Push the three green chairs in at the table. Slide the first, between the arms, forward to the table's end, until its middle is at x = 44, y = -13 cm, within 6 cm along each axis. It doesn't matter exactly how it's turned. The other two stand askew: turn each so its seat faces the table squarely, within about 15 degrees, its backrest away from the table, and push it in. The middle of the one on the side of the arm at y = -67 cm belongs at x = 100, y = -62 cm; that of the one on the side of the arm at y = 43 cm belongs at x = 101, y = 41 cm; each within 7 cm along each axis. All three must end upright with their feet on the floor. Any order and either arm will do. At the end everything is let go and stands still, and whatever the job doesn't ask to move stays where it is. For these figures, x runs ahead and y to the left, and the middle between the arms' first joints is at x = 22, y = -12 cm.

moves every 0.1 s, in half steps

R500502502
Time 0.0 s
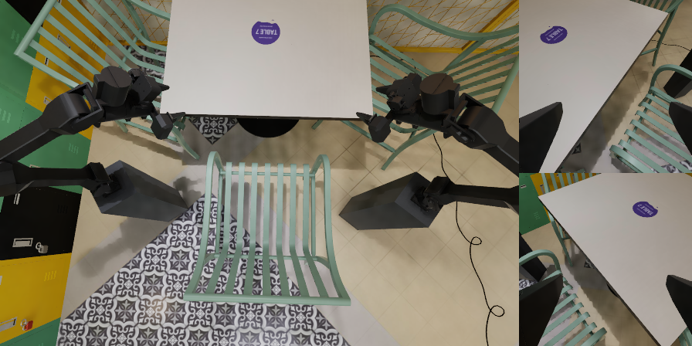C578 R576679336440561551564499577087 L447682339565564541552501415086

R501506508496506503500
R502514516490512503500
R504522526486516504500
R505530534483522506500
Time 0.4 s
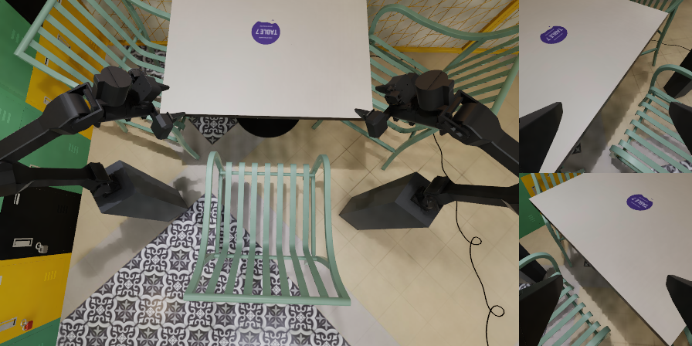C578 R576682339443563552571505571087 L447682339565564541552501415086

R506538540479528509500
R510544545475532512500
R515550550474536514500
R520554554470540514500
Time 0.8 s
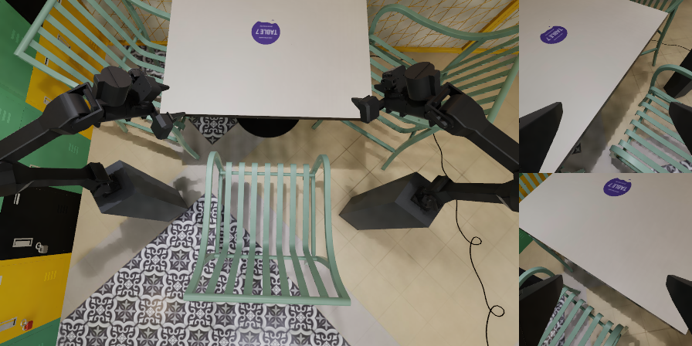C578 R578690347449567554582519553087 L447682339565564541552502415086

R524560557468546517500
R530566558468550519500
R535572560468554519500
R541576561466556519500
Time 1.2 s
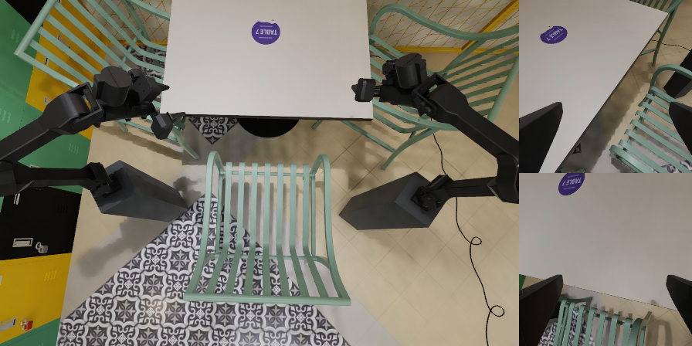C578 R585705360461575554591540511087 L447682339565564541552502415086

R548578558467558521500
R554580557469562523500
R558584551469564523500
R563586546469564523500
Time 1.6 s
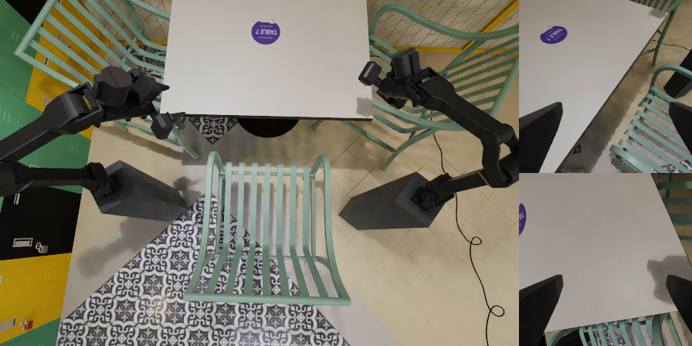C578 R596721371473581551578550462087 L447682339565564541552502415086

R568584541471566524500
R571584534473566524500
R573584528475566522500
R574582522477566521500
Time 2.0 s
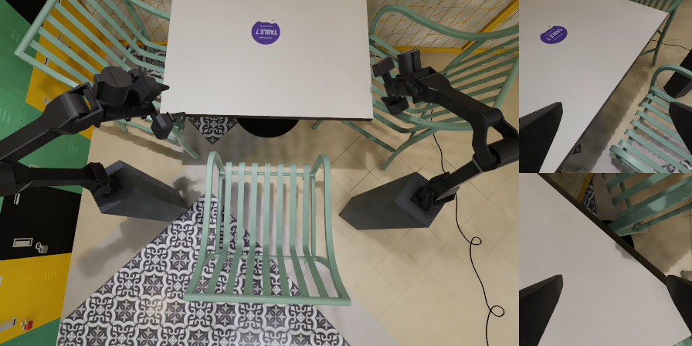C578 R610738378483587546543549424087 L447682339565564541552502415086

R573578516479566521500
R570576510479564521500
R567572505480560519500
R564568497482558517500
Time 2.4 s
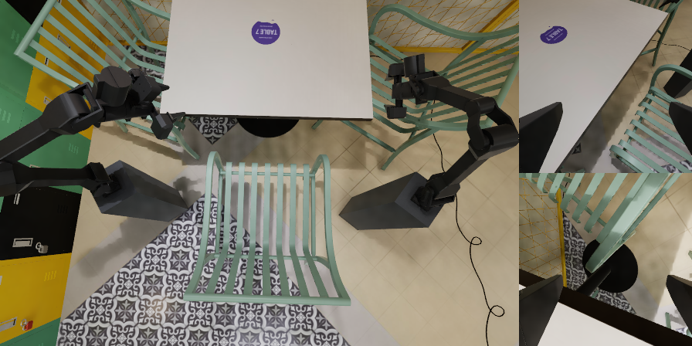C578 R624753379490591539499540408087 L447682339565564541552502415086

R560562494484554516500
R553556493486550514500
R549548491490544512500
R541544488491540511500
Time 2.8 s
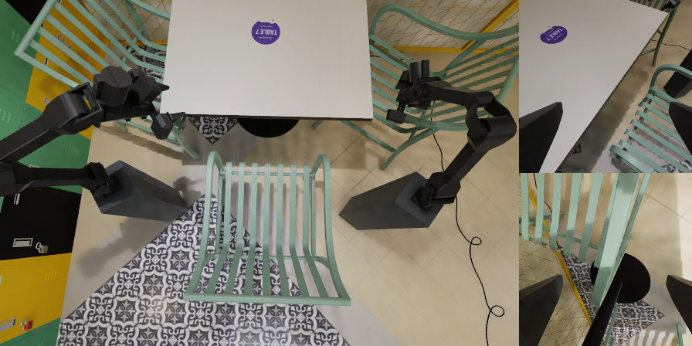C578 R635764378495594534466530411087 L447682339565564541552502415086

R535536489491534509500
R527528490493526507500
R521520493495518505500
R511512494498510502500
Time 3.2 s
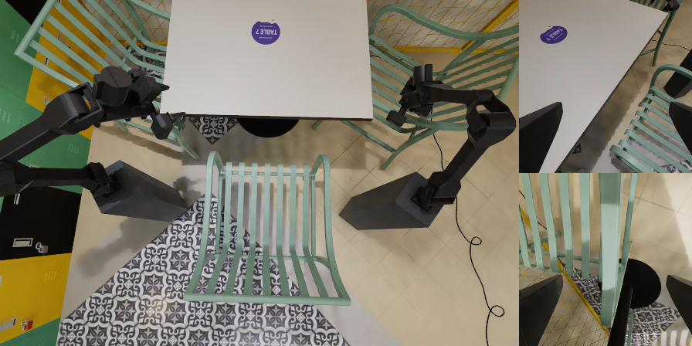C578 R640769376496595531450525417087 L447682339565564541552502415086

R504504497
hold
hold
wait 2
L499506506498498500500
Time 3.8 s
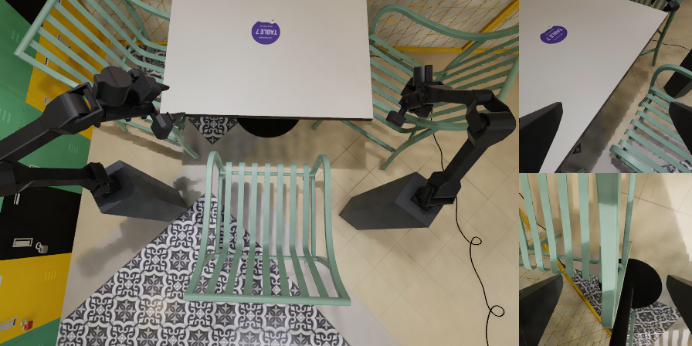C578 R640769376496595531449525417087 L447682339565564541553502415086

L498518527494490501500
L495536553488480500500
L489556578480468501500
L478574602476458499500
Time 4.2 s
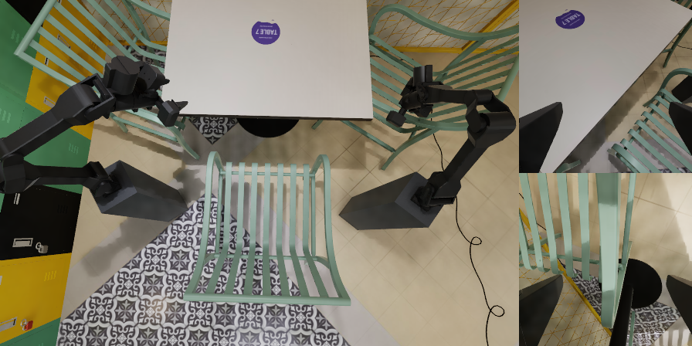C578 R640769376496595531449525417087 L445691351557569545566495425086

L458592621471450498500
L436610632467444495500
L410622636464436491500
L385634631462432489500
